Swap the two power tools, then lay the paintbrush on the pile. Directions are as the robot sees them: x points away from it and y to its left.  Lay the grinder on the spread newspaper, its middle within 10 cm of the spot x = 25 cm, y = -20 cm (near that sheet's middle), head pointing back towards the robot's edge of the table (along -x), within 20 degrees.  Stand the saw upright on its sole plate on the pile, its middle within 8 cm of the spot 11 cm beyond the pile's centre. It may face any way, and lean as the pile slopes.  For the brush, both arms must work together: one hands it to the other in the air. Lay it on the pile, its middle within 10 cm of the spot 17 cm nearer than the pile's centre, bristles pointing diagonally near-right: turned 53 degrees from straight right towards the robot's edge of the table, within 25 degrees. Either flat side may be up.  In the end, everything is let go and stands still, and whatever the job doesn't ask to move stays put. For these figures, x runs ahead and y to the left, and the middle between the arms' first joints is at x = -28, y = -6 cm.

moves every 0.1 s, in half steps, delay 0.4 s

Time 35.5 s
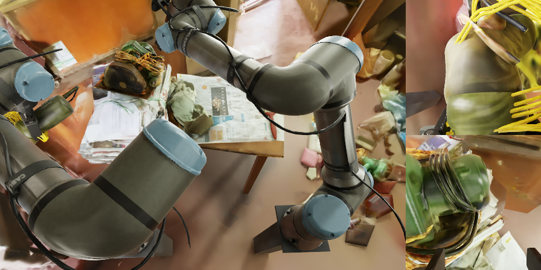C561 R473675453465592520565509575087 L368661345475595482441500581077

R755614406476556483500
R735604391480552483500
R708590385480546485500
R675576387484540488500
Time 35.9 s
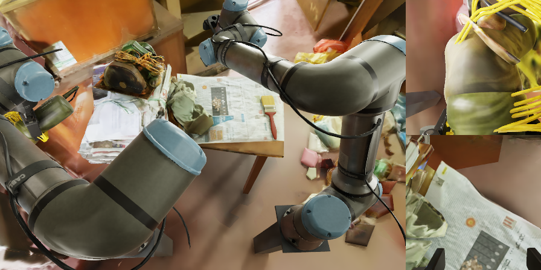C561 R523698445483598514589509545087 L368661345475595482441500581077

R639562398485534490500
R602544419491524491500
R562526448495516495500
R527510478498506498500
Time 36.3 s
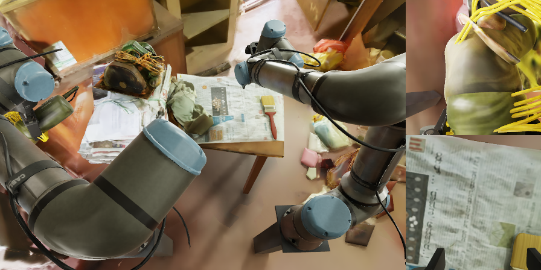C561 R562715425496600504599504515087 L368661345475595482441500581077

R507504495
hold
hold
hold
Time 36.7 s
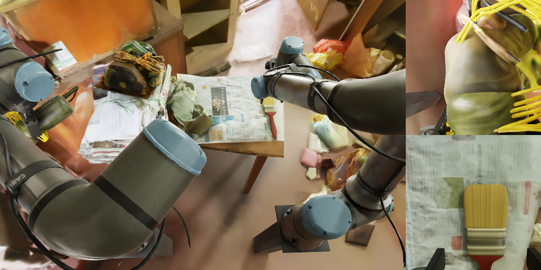C561 R576721415500600500600500504087 L368661345475595482441500581077

R500510498500500500488
R501518496500500500488
R503524494500498500490
R503520494
R503518496
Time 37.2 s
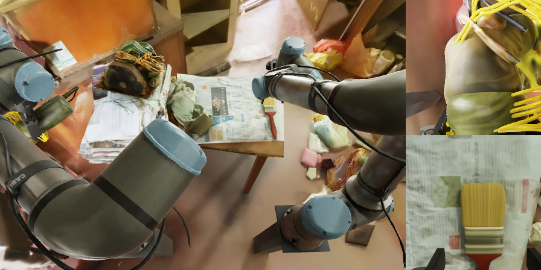C561 R576721414500600500600500503086 L368661345475595482441500581077

R502518498
R502518498
R503516496
R501514496
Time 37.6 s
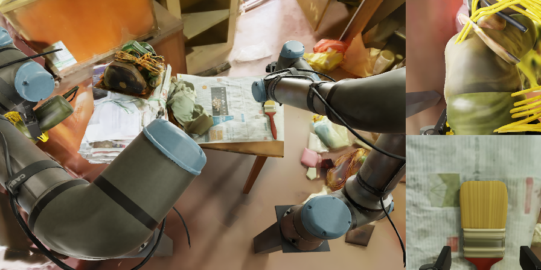C561 R576725414500600501600500504076 L368661345475595482441500581077

R500512498
R500510498
R502510498
R502510498
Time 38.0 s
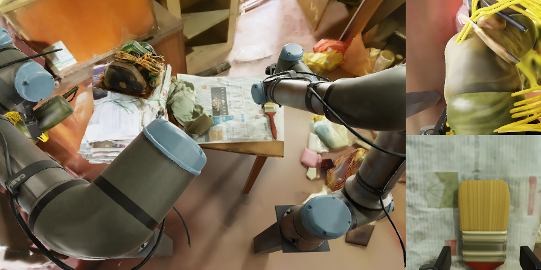C561 R576728413500600501600500504076 L368661345475595482441500581077

R500510500
R500508500
R500508498
R500508498
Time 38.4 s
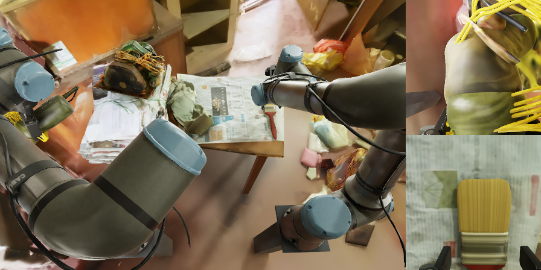C561 R576729413500600501600500504076 L368661345475595482441500581077

R500508498
R500508498
R502508498
R502508498
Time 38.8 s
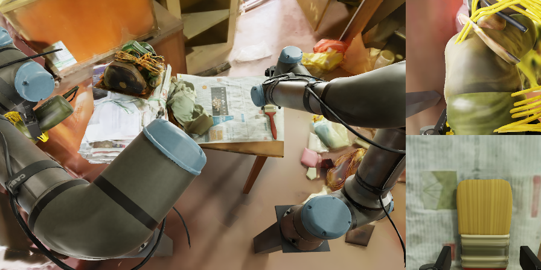C561 R576730413500600501600500504076 L368661345475595482441500581077

R500508500
R500508498
R500508498
R500506498
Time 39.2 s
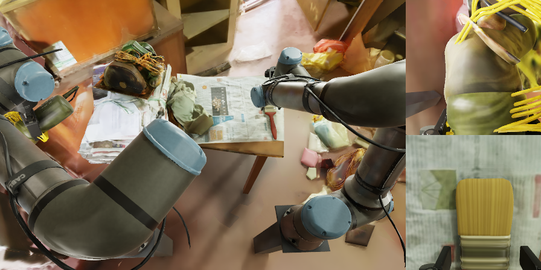C561 R576731413500600501600500504076 L368661345475595482441500581077

R500504500498500500460
R500504500498500500460
R500502500500500500460
R502502500500500500460
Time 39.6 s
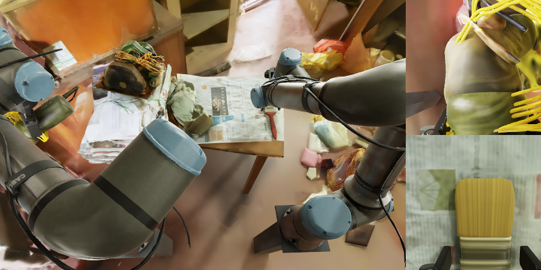C561 R576732413500600501600500504076 L368661345475595482441500581077

R502502498500500500460
R502500498500500500460
R500500498500500500460
hold
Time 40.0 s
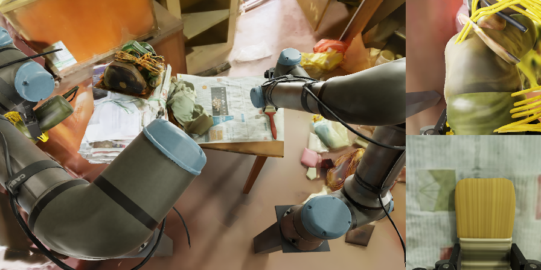C561 R576732413500600500600500504054 L368661345475595482441500581077

hold
hold
hold
hold
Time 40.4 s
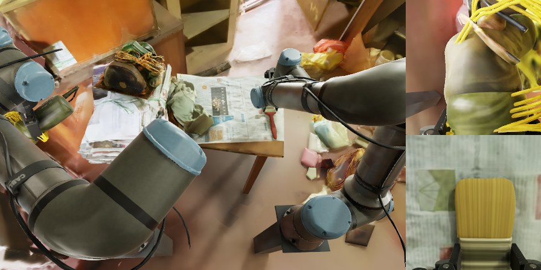C561 R576732413500600500600500504054 L368661345475595482441500581077

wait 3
R504496501500504500490
R516484500498516502490
R532464500497532506490
R546442502495550509490
R559424498492564511490
R572408494490576513490
R579396487490584515490
R584388479488588516490
R583382471486590516490
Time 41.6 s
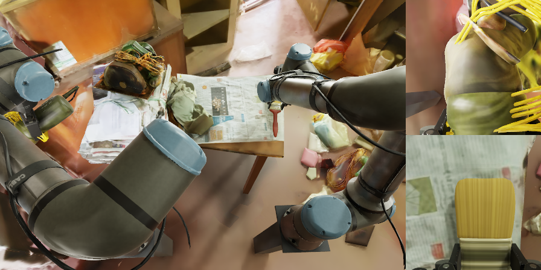C561 R583726413496600498598503482054 L368661345475595482441500581077

R582380465486590516490
R576382460484588516490
R569388457486582516490
R558398458486572516490
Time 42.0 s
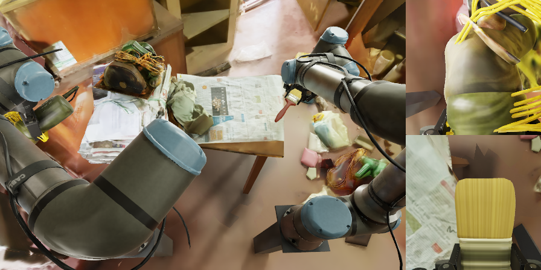C561 R597707409485599495575508434054 L368661345475595482441500581077

R548414462488560513490
R534434470490544511490
R521458481493528505490
R509480491498512502490
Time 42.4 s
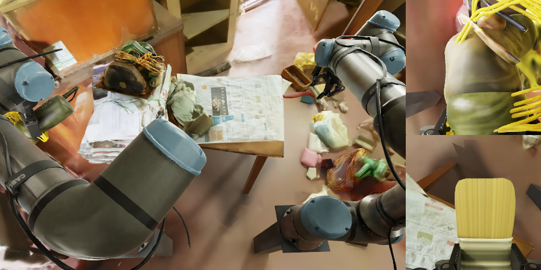C561 R612684401471596497524504403054 L368661345475595482441500581077

R504494501
hold
hold
hold
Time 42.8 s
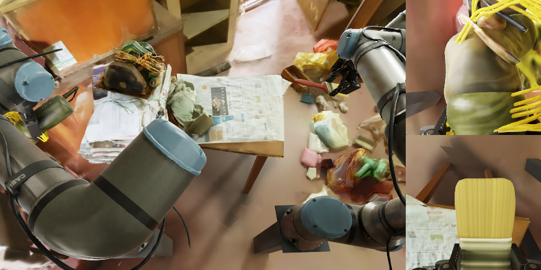C561 R616676396466594498503499400054 L368661345475595482441500581077

L505500505500498500490
L520502517
L544504534500496498490
L568506550501496496490
L591508559501494496490
L610510564499492496490
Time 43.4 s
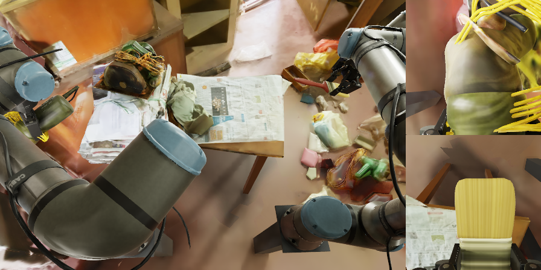C561 R616676396466594499503500400054 L369661345475595482440500580077

L629510562496492497490
L644510556496492499490
L655510546496492501490
L661510534494490503490
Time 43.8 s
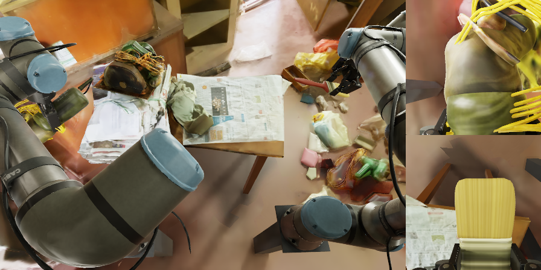C561 R617676397466594499503500400054 L384662355478596481437501578077

L661508520493490505490
L657508505493492507490
L646506494493492509490
L631504486493494509490
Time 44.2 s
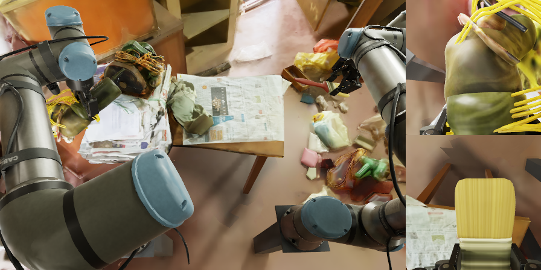C561 R617676397466594499503500400054 L411664364479595477433503574077

L614502479495494509490
L594502477497496508490
L569500479497496508490
L542500486
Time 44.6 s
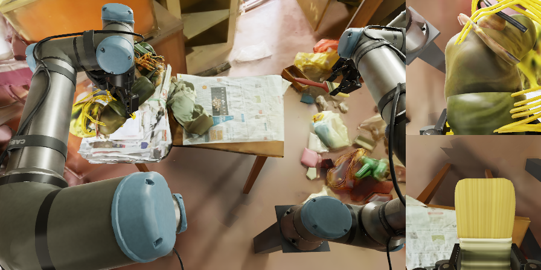C561 R617676397466594499503500400054 L435665365476593472429503571077

L519500493
L505500497
hold
hold
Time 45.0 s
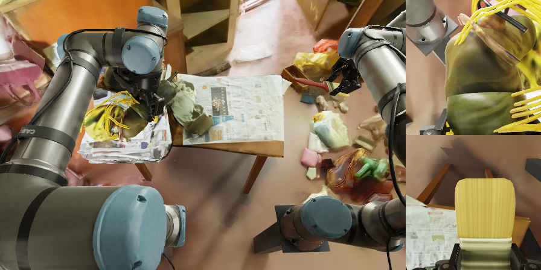C561 R617676397466594499503500400054 L452665361471591469427500569077

hold
L505500505
L515498520500494502490
L532496545500488502490
L551494570499480504490
L570500590499476506490
L590510605499470508490
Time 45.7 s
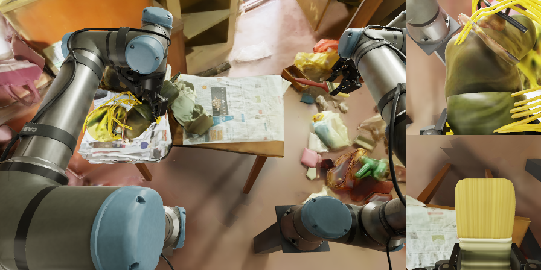C561 R617675397466594499503500400054 L453665361471591469427500568077

L607522614497468510490
L625538616496464512490
L640556614496462514490
L653574604496460516490
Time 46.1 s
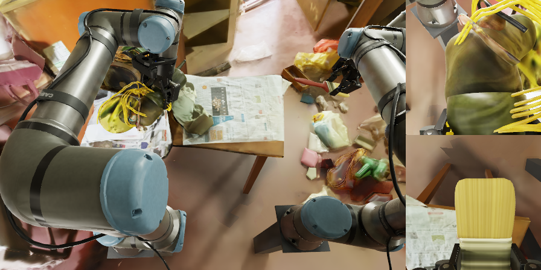C561 R617675397466594499503500400054 L463665375473590465419498559077

L661590591495462520490
L664604573495462522490
L660614554495464522490
L651616535495466522490
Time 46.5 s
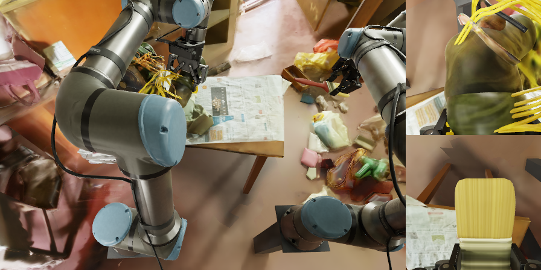C561 R617675397466594499503500400054 L489674399475587457407491536077

L639616519495470522490
L621608504495474520490
L598594495496478518490
L572570490496484514490
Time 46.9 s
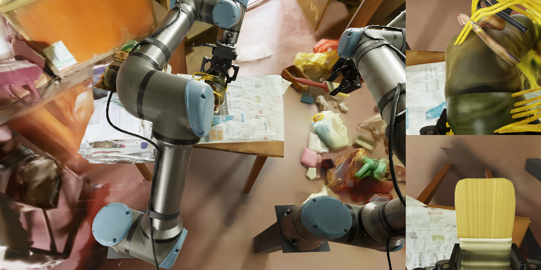C561 R617675397466594499503500400054 L515691409475583450403481516077

L544544492499490510490
L519518495
L505504497
hold
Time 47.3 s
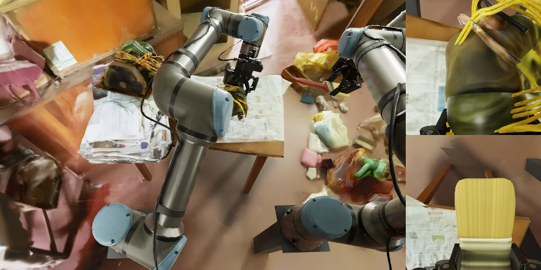C561 R617675397466594499503500400054 L536709411474578444405469502077

L501502496
L501502496
hold
hold
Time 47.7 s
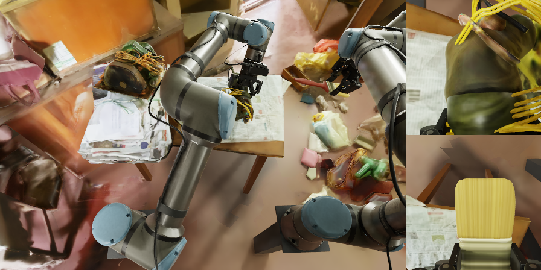C561 R617675397466594499503500400054 L540713410473578443406466499077

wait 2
L500512498
L500522498
L500532500
L500532500
L500530500
L500526500
L500520500
L500516500
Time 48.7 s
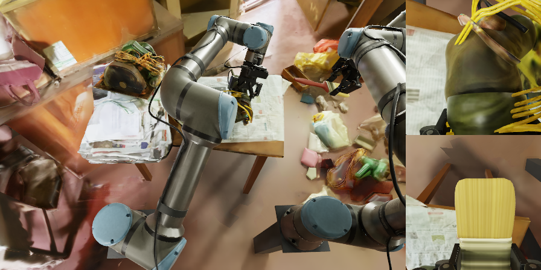C561 R617675397466594499503500400054 L540717410473577443406466499077

L500512500
L500510502
L500508500
L500508500
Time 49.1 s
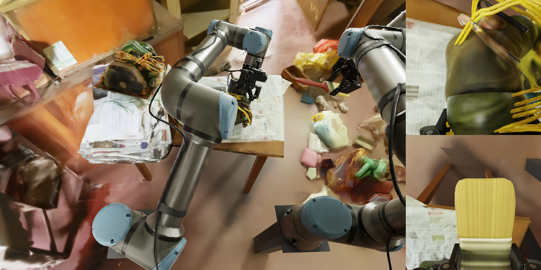C561 R617675397466594499503500400054 L540722410473577443406466499077

L500506500
hold
L500502500500500500514
L500502500500500500511
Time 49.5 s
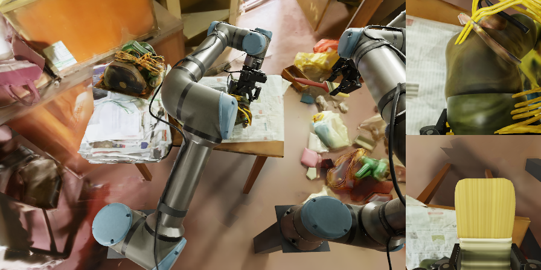C561 R617675397466594499503500400054 L540723410473577443406466499077

L500502500500500500511
L500500500500500500507
L500500500
L500500500
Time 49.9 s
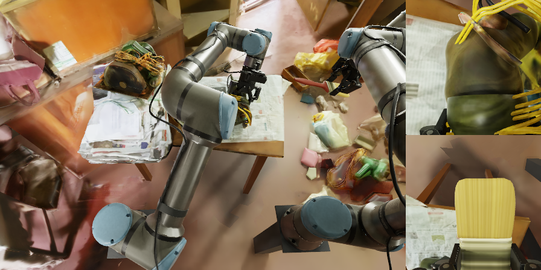C561 R617675397466594499503500400054 L540723410473577443406466499081

hold
hold
hold
hold
